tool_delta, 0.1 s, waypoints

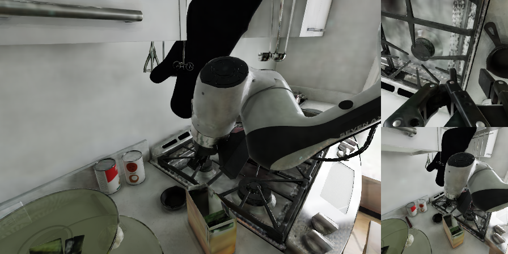R 34 338 465, -5 85 52, -61 39 -69, 34. Camera 503, -1 43 90, 100 1 0

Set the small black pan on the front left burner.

R477553529500514502499
